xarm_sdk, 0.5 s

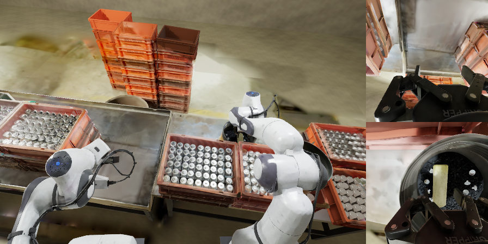R 610 -401 157, -12 -12 -99, 14 98 -14, 59. L 348 359 362, 49 0 -87, 1 100 1, 88. Camera -42 33 1126, 62 -3 -78, -2 -100 3
right.set_servo_cartesian([610.3, -401.3, 157.4, -172.0, -5.8, 170.9])
right.set_gripper_position(564)
left.set_servo_cartesian([347.6, 359.0, 361.6, 179.6, 29.2, 179.5])
left.set_gripper_position(844)

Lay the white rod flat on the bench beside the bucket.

right.set_servo_cartesian([614.0, -399.7, 114.5, -172.1, -6.4, 171.3])
right.set_gripper_position(558)
left.set_gripper_position(850)
